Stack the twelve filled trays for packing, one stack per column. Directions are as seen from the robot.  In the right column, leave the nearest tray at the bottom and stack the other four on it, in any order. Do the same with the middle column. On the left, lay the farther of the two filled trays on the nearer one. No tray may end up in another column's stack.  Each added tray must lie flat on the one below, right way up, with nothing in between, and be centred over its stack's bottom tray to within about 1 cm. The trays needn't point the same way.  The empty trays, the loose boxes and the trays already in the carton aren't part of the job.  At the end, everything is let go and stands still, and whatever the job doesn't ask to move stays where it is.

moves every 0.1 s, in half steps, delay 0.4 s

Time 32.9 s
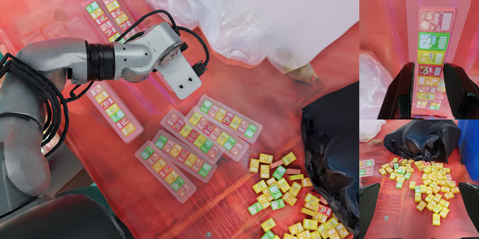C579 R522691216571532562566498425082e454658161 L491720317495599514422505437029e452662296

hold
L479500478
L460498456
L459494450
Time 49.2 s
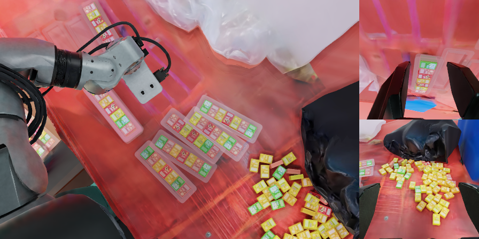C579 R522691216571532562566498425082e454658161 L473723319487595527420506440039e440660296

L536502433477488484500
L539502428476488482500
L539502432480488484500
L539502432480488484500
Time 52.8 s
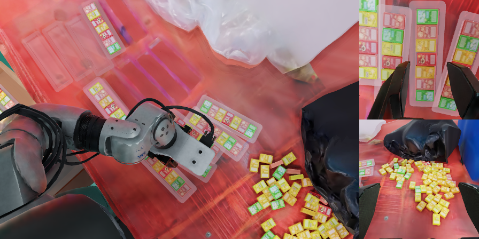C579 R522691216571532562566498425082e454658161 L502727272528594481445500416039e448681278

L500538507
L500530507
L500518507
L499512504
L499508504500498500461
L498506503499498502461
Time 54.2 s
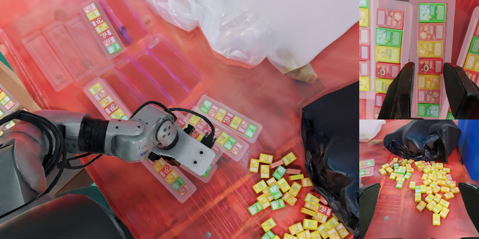C579 R522691216571532562566498425082e454658161 L503733272529594480445499416029e448682276

L503480502
L503492502
L504494505
L504494505
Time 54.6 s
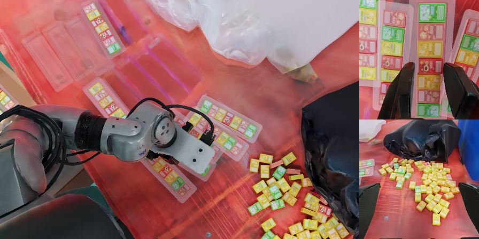C579 R522691216571532562566498425082e454658161 L502728272528594481446499416029e448681278

L504494505
L502496504
hold
hold
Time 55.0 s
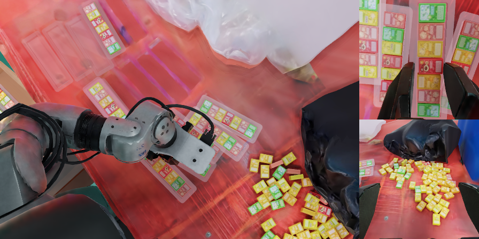C579 R522691216571532562566498425082e454658161 L502727272528594480446498416029e449681279

hold
hold
L480500479500516500490
L459502458500530500490
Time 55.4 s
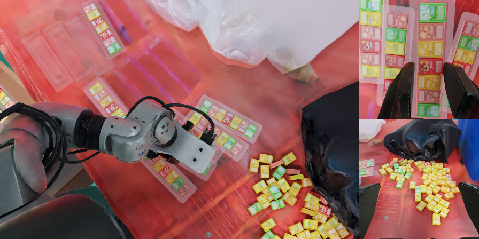C579 R522691216571532562566498425082e454658161 L502726272528594481446499416029e448681279

L453508449500536500490
L460512451498534499490
L480518469498522499490
L491524484498510499490
L497522493
L496520492
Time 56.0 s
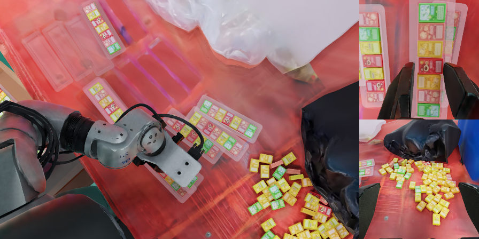C579 R522691216571532562566498425082e454658161 L496727267525594477434499425029e443680279

L497512493499500502517
L497506493496500502517
L496504495496500502514
L497504493
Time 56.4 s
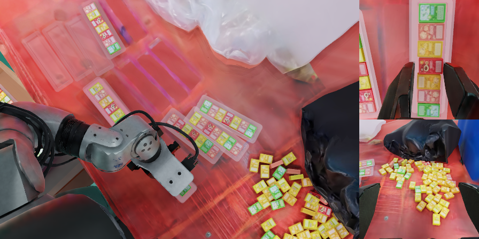C579 R522691216571532562566498425082e454658161 L494730265524594476428500430029e441680279

L496504495
L496502495
L496502495
L498490496
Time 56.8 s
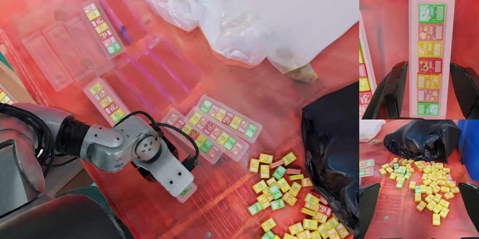C579 R522691216571532562566498425082e454658161 L494731265524594476428501430044e441680278

L499478497
L503462509
L505456525
L504470522
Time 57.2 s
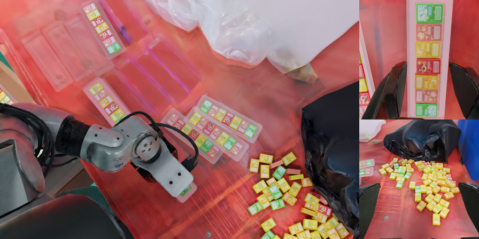C579 R522691216571532562566498425082e454658161 L494731264523594475428499430045e441680279

L503486509
L502496501
hold
hold
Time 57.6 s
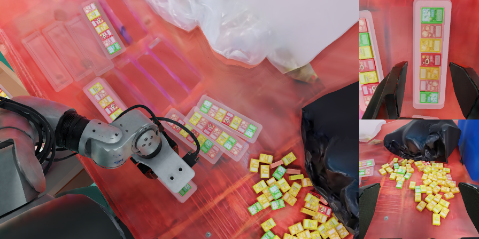C579 R522691216571532562566498425082e454658161 L495725266523594475428499430045e442679281

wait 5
L506500531503494502500
L515502561505490503500
L518504577506486506500
L512506554501490506500
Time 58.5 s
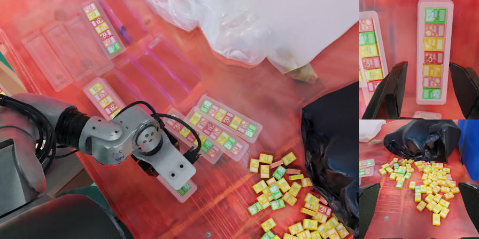C579 R522691216571532562566498425082e454658161 L495724267523594475429499430045e443678282

L510504546501490506500
L509504544502492504500
L511502548502492504500
L508504542502492504500
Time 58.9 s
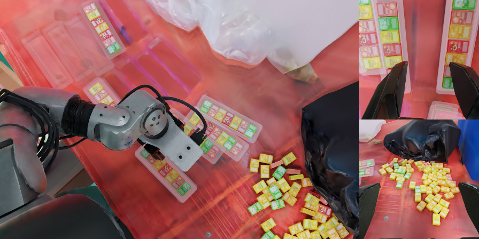C579 R522691216571532562566498425082e454658161 L498724276523595479432500426045e444677284

L506504533501494503500
L504502527502494501500
L504500522
L504504515
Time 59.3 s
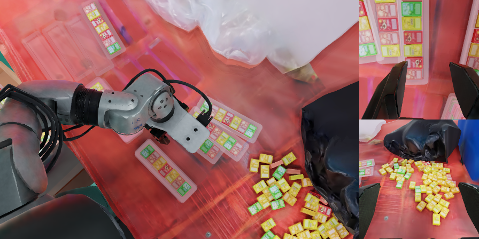C579 R522691216571532562566498425082e454658161 L499724283522596481436499423045e447675286

L502508508
L502512504
L502512501
L500514500
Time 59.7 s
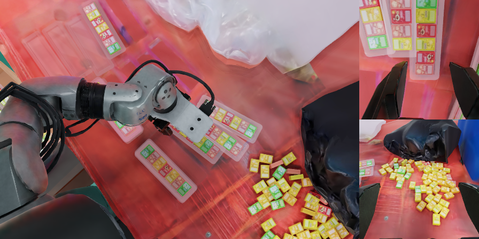C579 R522691216571532562566498425082e454658161 L500725287521596482438499422045e448675287

L500512500
L501508498
L501506498
L501504498
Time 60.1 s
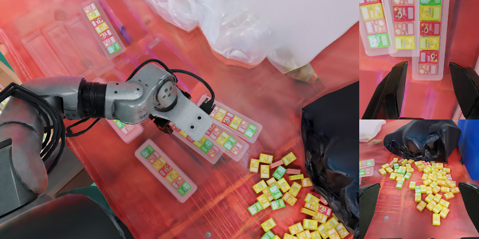C579 R522691216571532562566498425082e454658161 L500726288521596483438499421045e448675287

hold
hold
hold
hold
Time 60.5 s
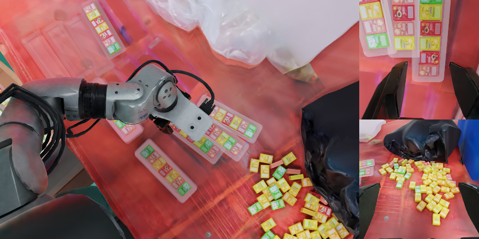C579 R522691216571532562566498425082e454658161 L500727288521596483438499421045e448675286

hold
hold
L498514499
L499528497500498500500
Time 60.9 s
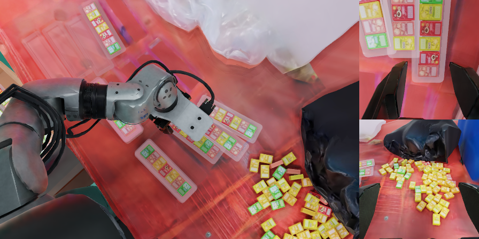C579 R522691216571532562566498425082e454658161 L500728288521596482438499421045e448675286

L498532499
L499530502
L497520501
L496514499
L497508498501502503460
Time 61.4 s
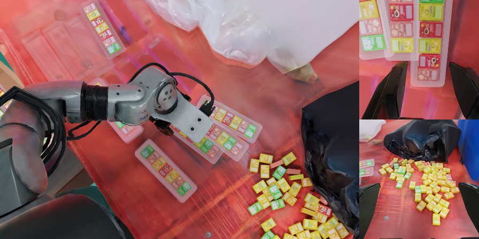C579 R522691216571532562566498425082e454658161 L501730288522596482439499421045e448676285

L497504498499502502460
L495504497501500503470
L495504497499500502472
L495504497501500503472
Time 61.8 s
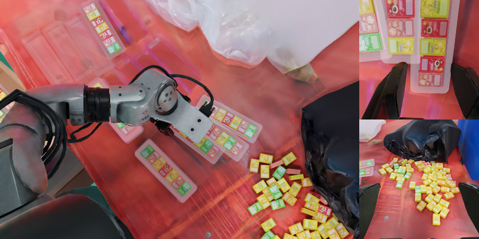C579 R522691216571532562566498425082e454658161 L501733288522596483439500421037e449677284

L495504497499500502472
L494492498
L497478498
L487456487
L485438480
L490454483
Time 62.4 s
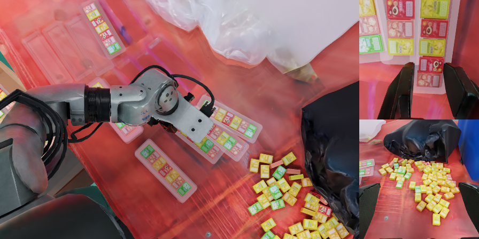C579 R522691216571532562566498425082e454658161 L501733288522596483439500421029e449677284

L502474497
L504490505
L504494508
L504494508
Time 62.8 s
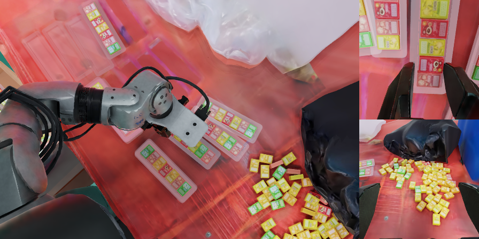C579 R522691216571532562566498425082e454658161 L498727285520596481439497421029e446676285

L504494508
L504494508
L504496505
L504496505
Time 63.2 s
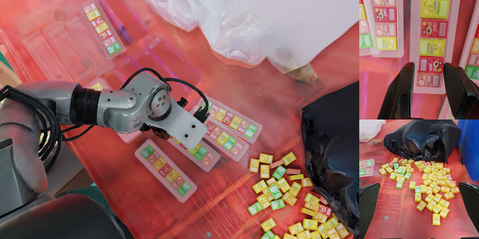C579 R522691216571532562566498425082e454658161 L497726284521596481439497421029e446676286

L502498504
hold
hold
hold
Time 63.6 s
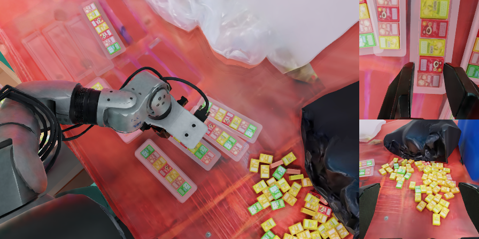C579 R522691216571532562566498425082e454658161 L498725284521596482439499421029e446676286

L482496476500506500490
L465494452500510500490
L466494453500510500490
L470496451500510500490
L466500450502510501490
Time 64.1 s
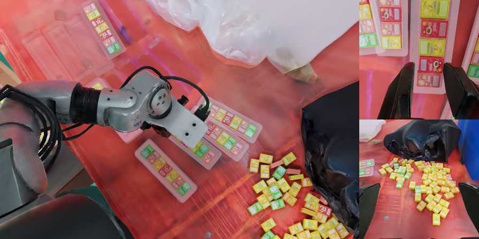C579 R522691216571532562566498425082e454658161 L498725284522596482439499421029e445675286

L464508449501510503490
L470510458500510500490
L482518473500506500490
L490524483
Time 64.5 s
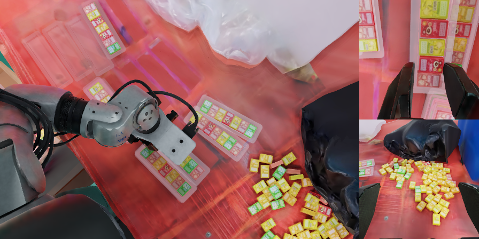C579 R522691216571532562566498425082e454658161 L492724277521596481434499425029e441676284

L497522491
L494520491
L494514491496502502514
L494510491496502502509
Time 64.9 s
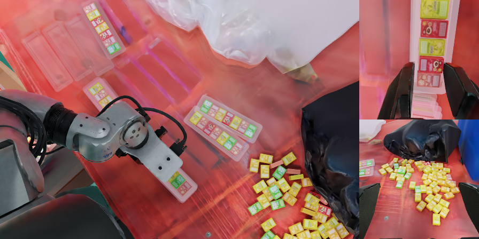C579 R522691216571532562566498425082e454658161 L488725271520596481431500427029e437676283

L495506489496500502507
L494504491
L494504491
L495504489
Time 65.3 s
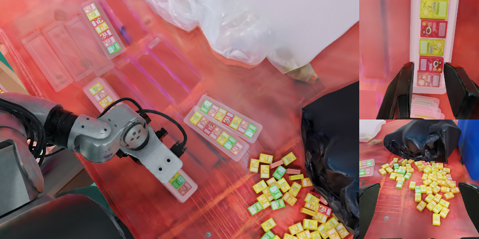C579 R522691216571532562566498425082e454658161 L488728272520596482431501428034e437677282

L497492491
L496480492
L509464497
L521458505
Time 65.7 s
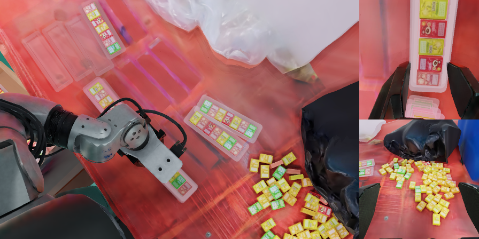C579 R522691216571532562566498425082e454658161 L488728271520596482431501428038e437677282

L515472506
L502490504
L496500502
L499500504
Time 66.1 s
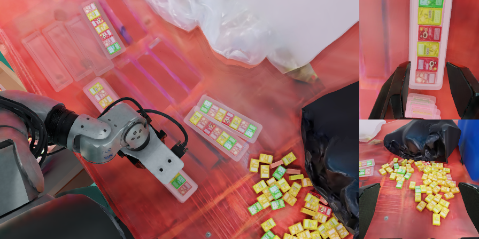C579 R522691216571532562566498425082e454658161 L489724271520596480431500428038e438677283

L499498504
L499498504
hold
hold
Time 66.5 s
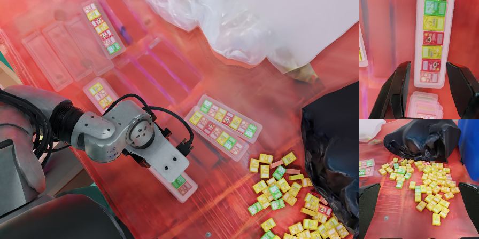C579 R522691216571532562566498425082e454658161 L491722271520596480431499428038e441676284

hold
L530502509498498499500
L559504516496494495500
L575510517492492494500
L551510510492494497500
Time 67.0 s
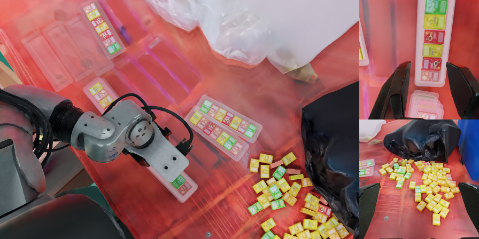C579 R522691216571532562566498425082e454658161 L490722271520596480431499428038e442676284

L553510514492494497500
L564508516493492496500
L578508517490490493500
L554508513492492497500
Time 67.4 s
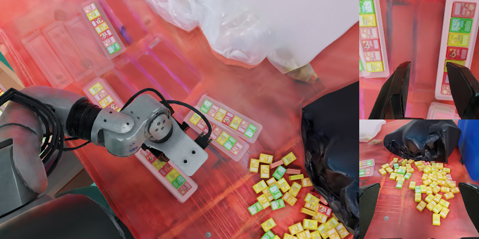C579 R522691216571532562566498425082e454658161 L500722274523595480433501426038e448677284

L548506511492494497500
L548504511493494496500
L549502509493494496500
L540504508493494496500
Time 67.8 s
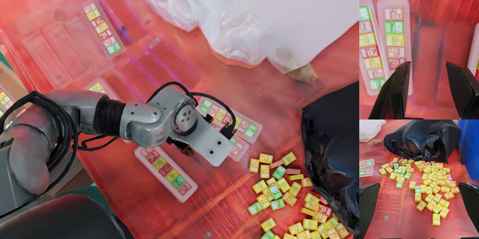C579 R522691216571532562566498425082e454658161 L512723277527594478436501424038e457677283

L534502504493496496500
L531500501493498496500
L526498501495498497500
L518502498
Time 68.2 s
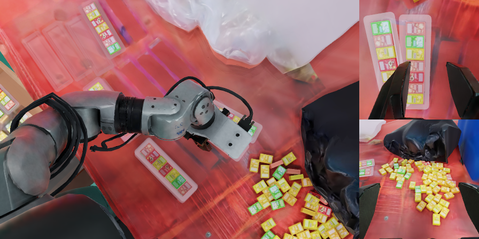C579 R522691216571532562566498425082e454658161 L519724279529593477438500422038e463677282

L511506495
L509506494
L509506494
L507508493
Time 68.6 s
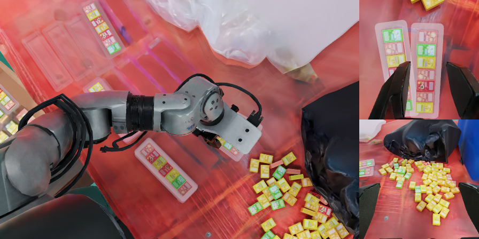C579 R522691216571532562566498425082e454658161 L523725280530592476439500421038e466676281

L507506493
L507502493
L506498492
L506498492
